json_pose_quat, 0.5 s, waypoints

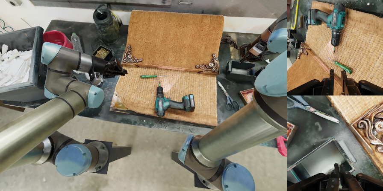R 602 -483 127, 3 5 -100, 66 75 6, 4. L 413 172 222, 24 -66 -71, -24 66 -71, 15. Camera 85 3 767, 36 9 -93, 11 -99 -6
{"right": {"position": [0.602, -0.483, 0.127], "rotation": [0.007, 0.352, 0.936, 0.028], "gripper": 0.004}, "left": {"position": [0.413, 0.172, 0.222], "rotation": [0.067, -0.161, 0.910, -0.377], "gripper": 0.015}}

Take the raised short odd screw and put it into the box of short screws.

{"right": {"position": [0.611, -0.240, 0.138], "rotation": [-0.044, 0.422, 0.893, 0.151], "gripper": 0.000}, "left": {"rotation": [0.067, -0.161, 0.910, -0.376]}}
